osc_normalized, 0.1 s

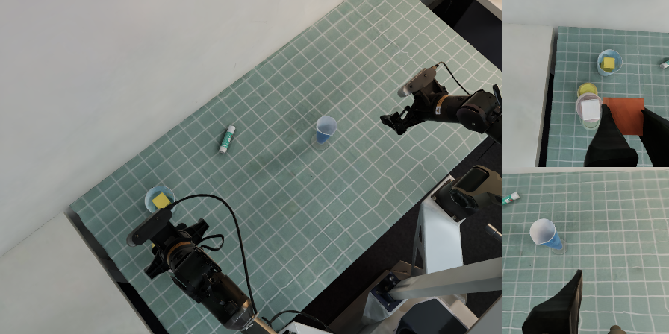R 254 -286 198, 55 0 -83, 0 -100 0, 100. L 348 327 272, 51 2 -86, 4 -100 0, 28. Camera 150 282 1161, 22 -19 -96, -65 -76 0

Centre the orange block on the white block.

[0.000, 0.000, 0.000, 0.000, 0.000, 0.000, -1.00, -0.041, 0.025, -0.009, 0.000, -0.001, 0.041, 1.00]
